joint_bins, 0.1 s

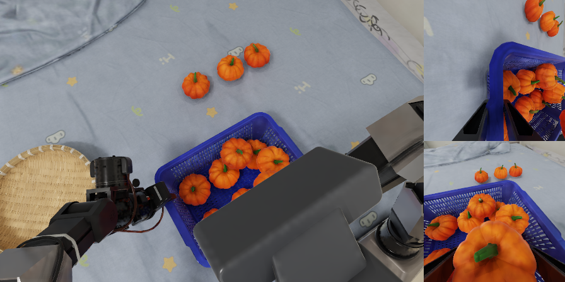R joints 67 99 -47 23 -49 79, 211 -139 131, 51 -13 -85, -28 -96 -2, 79. L joints -29 112 -73 20 -20 -26, 324 72 90, -3 -54 -84, -3 -84 54, 17. Camera 176 46 747, 31 -20 -93, -54 -84 0

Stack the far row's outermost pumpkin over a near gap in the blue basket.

128 131 130 122 128 128 101 128 128 128 128 128 128 0
